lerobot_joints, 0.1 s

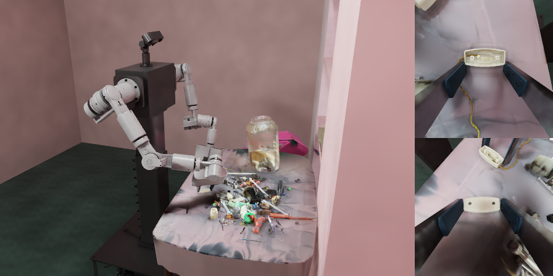R joints -53 85 64 -52 55 97 -108, 360 -108 28, -36 50 -78, 82 57 -1, 60. L joints -105 -104 152 -89 -18 93 36, 309 25 15, -7 -31 -95, -98 22 0, 61. Camera 950 -1676 919, -32 88 -34, 94 34 0
{"right_j1.pos": -53.4, "right_j2.pos": 85.0, "right_j3.pos": 64.5, "right_j4.pos": -51.7, "right_j5.pos": 55.2, "right_j6.pos": 97.3, "right_j7.pos": -107.8, "right_grip.pos": 64, "left_j1.pos": -105.2, "left_j2.pos": -104.0, "left_j3.pos": 151.9, "left_j4.pos": -88.6, "left_j5.pos": -18.4, "left_j6.pos": 93.1, "left_j7.pos": 35.5, "left_grip.pos": 65}

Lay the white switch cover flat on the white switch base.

{"right_j1.pos": -53.3, "right_j2.pos": 84.4, "right_j3.pos": 64.5, "right_j4.pos": -54.7, "right_j5.pos": 55.9, "right_j6.pos": 99.2, "right_j7.pos": -105.3, "right_grip.pos": 59, "left_j1.pos": -105.2, "left_j2.pos": -104.0, "left_j3.pos": 151.9, "left_j4.pos": -88.6, "left_j5.pos": -18.4, "left_j6.pos": 93.1, "left_j7.pos": 35.5, "left_grip.pos": 62}
